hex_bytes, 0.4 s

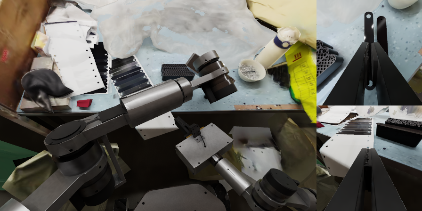R 107 513 190, -49 41 77, 85 1 53, 0. L 235 485 355, 41 80 44, 74 -1 -67, 4. Camera 555, 6 90 44, 100 -7 0

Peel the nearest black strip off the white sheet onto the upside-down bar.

800800800800800800FFF8219208AC7F181485EFC8
